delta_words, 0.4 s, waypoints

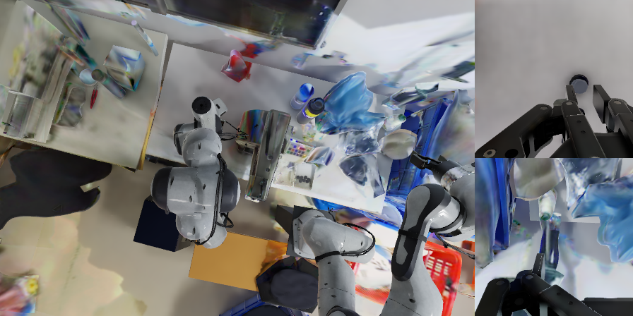R 642 952 82, 8 87 48, -98 -1 18, 88. L -120 1319 262, 0 100 0, -98 0 18, 23. Camera 1326, 0 100 8, 100 0 0

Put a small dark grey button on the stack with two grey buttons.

R right 0 L right 47 up 136 near 24 tipnear 1 close 1
